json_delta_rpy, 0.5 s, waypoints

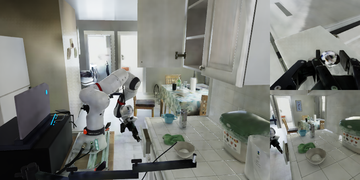R 324 267 -125, 35 -79 -50, 2 54 -84, 37. Camera 130 -1042 646, 12 96 -24, 99 -12 0

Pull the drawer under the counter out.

{"arm": {"position": {"x": -131.4, "y": 3.8, "z": 1.0}, "rotation": {"roll": -0.8, "pitch": 1.3, "yaw": -2.2}, "grip": 0.00}}
